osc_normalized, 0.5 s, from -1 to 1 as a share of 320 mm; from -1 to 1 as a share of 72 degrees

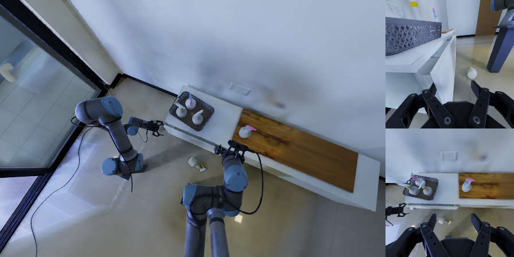R 366 -360 858, 48 2 -88, 1 -100 -2, 88. L 415 147 343, 14 -90 -40, -99 -12 -8, 88. Camera 205 -219 1640, 24 10 -96, 37 -93 0

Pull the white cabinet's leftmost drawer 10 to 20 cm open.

[0.000, 0.000, 0.000, 0.000, 0.000, 0.000, -1.00, -0.090, 0.002, -0.001, 0.000, 0.000, 0.000, -1.00]
